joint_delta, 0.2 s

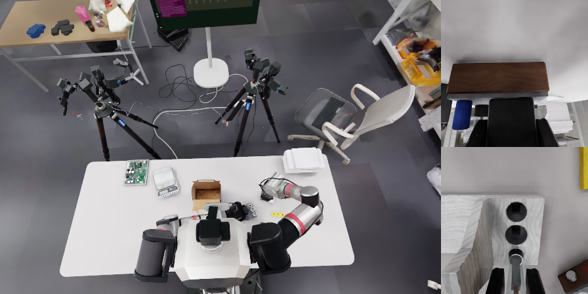R joints -60 -71 86 -91 109 -44 -113, 293 -327 77, 0 0 -100, -92 38 0, 18. L joints -39 8 -72 -77 -171 -29 79, 196 -184 73, 21 -69 -69, 95 30 0, 42. Camera 8 -41 1442, 42 -1 -91, -4 -100 -1

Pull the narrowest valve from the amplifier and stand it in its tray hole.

R502506501508499503497496 L500501500501501499500458
